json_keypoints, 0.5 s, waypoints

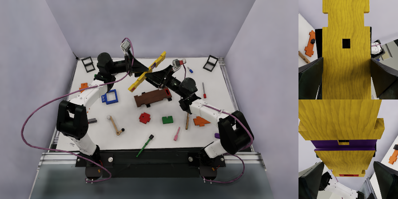R 316 5 335, 50 83 27, 47 0 -88, 93. L 342 16 354, 12 -99 10, -47 3 88, 84. Camera -184 -1 961, 51 1 -86, 0 -100 -1
{"right": {"points": [256.7, -93.9, 303.3, 290.0, 5.2, 384.8, 343.0, 5.1, 285.5]}, "left": {"points": [327.6, 134.7, 342.2, 317.3, 17.7, 399.8, 366.4, 14.5, 308.4]}}

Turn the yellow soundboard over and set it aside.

{"right": {"points": [248.0, -109.6, 298.7, 284.2, -11.9, 381.1, 338.0, -13.6, 280.6]}, "left": {"points": [329.1, 135.8, 339.6, 328.2, 17.8, 378.4, 358.5, 16.4, 322.2]}}
